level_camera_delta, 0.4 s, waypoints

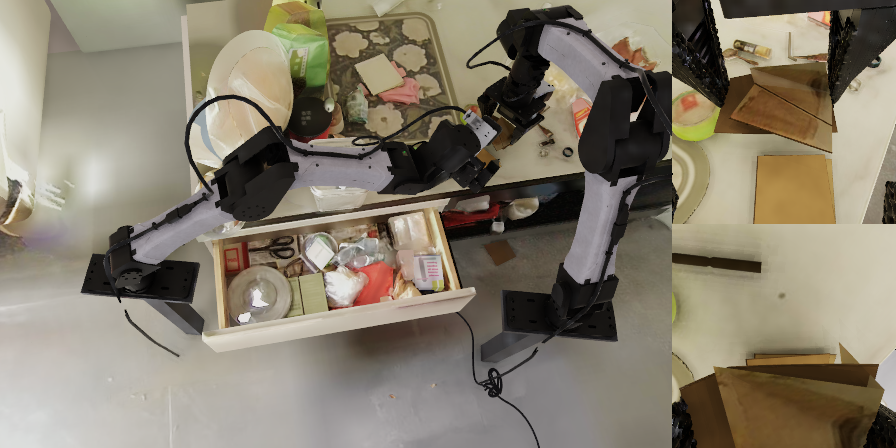R 358 829 595, -1 99 -12, 64 -9 -76, 73. L 297 815 538, 68 44 58, 64 2 -76, 94. Camera 1340, 2 91 41, 100 -2 0

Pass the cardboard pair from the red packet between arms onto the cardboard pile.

R493484493499499503494 L500500500500500500500
